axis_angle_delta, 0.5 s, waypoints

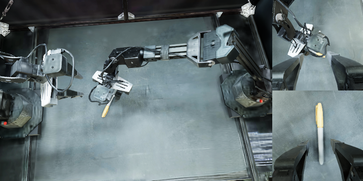R 30 92 37, -39 21 -90, 47 88 1, 42. L 3 160 270, 0 -71 -71, -100 -1 0, 47. Camera -235 3 863, 33 -2 -94, -9 -100 -1

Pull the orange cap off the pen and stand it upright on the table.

right position: 0.2 0.6 -3.0; rotation: 0.95 -0.03 -0.31 0.5; gripper: 4.2
left position: 0.0 0.0 0.0; rotation: -0.44 0.74 0.51 0.2; gripper: 4.6
